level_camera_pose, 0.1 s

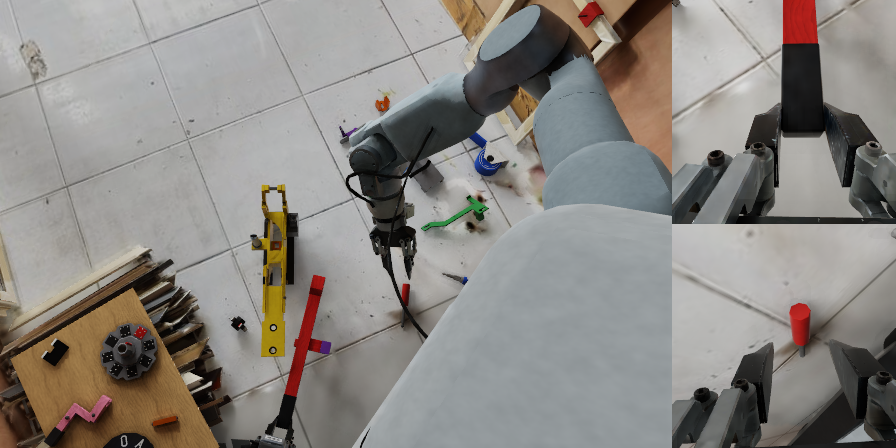R 136 1131 269, 22 74 -63, 88 -43 -20, 38. L -100 1115 -25, 16 71 69, 97 0 -23, 26. Camera 1181, 0 95 32, 100 0 0
R534783317522574437588457480038 L475779244516571569597500477026

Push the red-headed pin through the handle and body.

R535784319526574438588456484039 L475779244516571569597500477000
